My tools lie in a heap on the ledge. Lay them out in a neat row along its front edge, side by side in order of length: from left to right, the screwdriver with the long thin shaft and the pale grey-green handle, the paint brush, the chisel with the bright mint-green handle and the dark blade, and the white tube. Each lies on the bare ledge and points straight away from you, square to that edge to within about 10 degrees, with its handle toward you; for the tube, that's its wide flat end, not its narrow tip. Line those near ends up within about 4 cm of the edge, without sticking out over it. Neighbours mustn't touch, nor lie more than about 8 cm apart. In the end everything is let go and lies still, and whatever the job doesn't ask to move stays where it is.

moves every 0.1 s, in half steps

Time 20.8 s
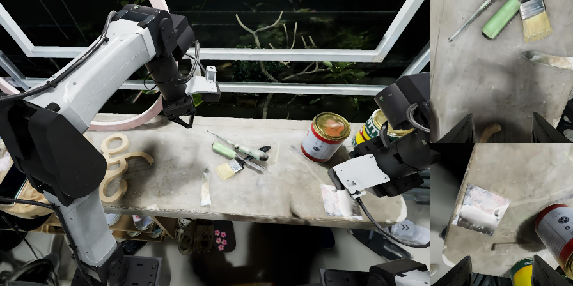C556 R573609301498598519465481592047 L477609344517598501519498402046

R523506486494506500500 L539518513502534507500
R504514490490500502500 L548520518503542508500
R502516491490500502500 L559534520504552511500
R502516491490502502500 L559544518502556513500
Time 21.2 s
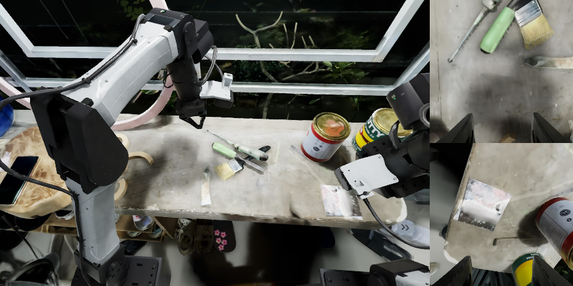C556 R574609301498598520465481592047 L485613346513599498500498400046

R502516491490502502500 L554548518504556511500
R501514493493502502500 L551548518506556511500
R501508496 L543552514506558511500
R500504497 L539556513506558511500
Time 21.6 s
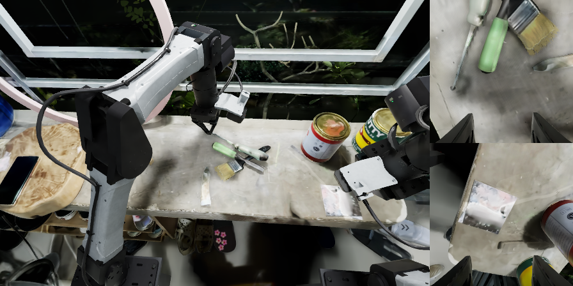C556 R575610300498599517466483592047 L492622347506600495473497404046

L528540514508542507500
L519538512508538507500
L513536509506536505500
L510546501503536508500
